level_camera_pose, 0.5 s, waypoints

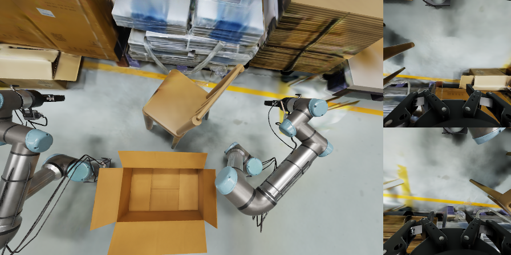R 584 808 389, -4 88 47, -100 -3 -3, 87. L -615 791 353, -2 87 49, -100 -2 -2, 88. Camera 1330, 11 96 26, 99 -11 0
R646702347496588547400497497087 L346698338498587549400498498088

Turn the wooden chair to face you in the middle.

R633704345495591540400495499087
